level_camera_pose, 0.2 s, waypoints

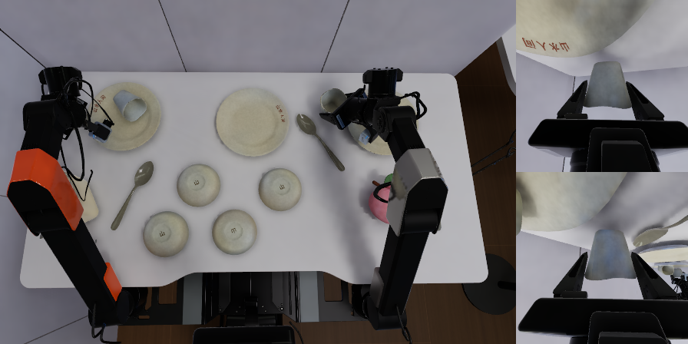R 222 796 370, -40 79 46, -73 2 -68, 70. L -491 791 328, -56 78 28, -40 4 -92, 70. Camera 850, 2 97 23, 100 -2 0
R556699343460579546427502432070 L377698332444578528460504408070

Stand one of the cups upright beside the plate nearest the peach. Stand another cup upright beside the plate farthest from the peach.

R556699344459577548426502433030 L376699332442577528460503408029
